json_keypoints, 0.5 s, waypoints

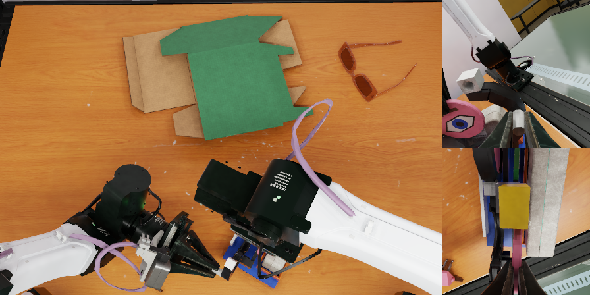R 140 -70 158, 8 -4 -100, -51 -86 0, 6. L 89 24 132, -49 -87 -9, -72 46 -53, 10. Camera -7 -6 850, 40 2 -92, 0 -100 -2
{"right": {"points": [130.0, -64.7, 277.6, 146.3, -58.7, 158.1, 133.2, -81.0, 158.0]}, "left": {"points": [147.5, 128.6, 143.3, 78.5, 31.1, 124.6, 99.9, 17.5, 140.4]}}

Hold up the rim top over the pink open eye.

{"right": {"points": [130.0, -64.7, 277.6, 144.8, -61.2, 158.1, 134.7, -78.4, 158.1]}, "left": {"points": [148.8, 127.8, 137.1, 84.1, 27.9, 116.4, 104.1, 15.8, 130.5]}}
